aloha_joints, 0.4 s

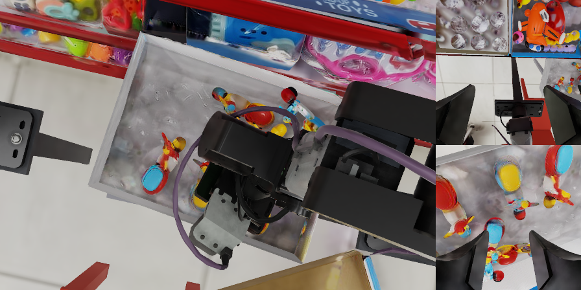R joints 80 119 27 19 -18 -78, 26 -45 104, -25 32 -91, 35 91 22, 52. L joints 12 86 109 -87 5 9, 276 360 538, 45 1 -89, 3 -100 1, 87. Camera -5 5 948, 7 -2 -100, 22 -98 4
[0.204, 1.507, 1.907, -1.516, 0.084, 0.161, 1.00, 1.402, 2.075, 0.476, 0.325, -0.307, -1.362, 0.60]

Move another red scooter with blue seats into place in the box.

[0.204, 1.507, 1.907, -1.516, 0.084, 0.161, 1.00, 1.315, 2.059, 0.470, 0.252, -0.281, -1.200, 0.60]
